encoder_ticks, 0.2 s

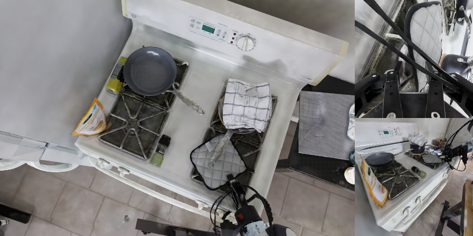R joints 22 -12 -51 -156 98 142 -56, 466 -106 46, 76 40 -52, 46 24 86, 42. Camera 451 92 954, 22 4 -97, 19 -98 0
2302,1906,1469,273,3161,3660,1416,42

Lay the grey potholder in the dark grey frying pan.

2334,1963,1473,305,3207,3645,1414,39
